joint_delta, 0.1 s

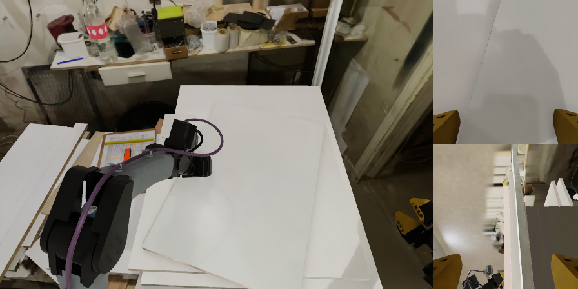R joints -59 147 67 81 -83 90, 367 -518 26, 91 41 0, 0 0 -100, 68. L joints -17 122 84 -19 0 -16, 497 80 36, 52 -16 -84, -5 -99 15, 70. Camera 6 -2 712, 65 1 -76, 1 -100 -1

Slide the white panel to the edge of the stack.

R500500500500500500499 L482497498479578501499
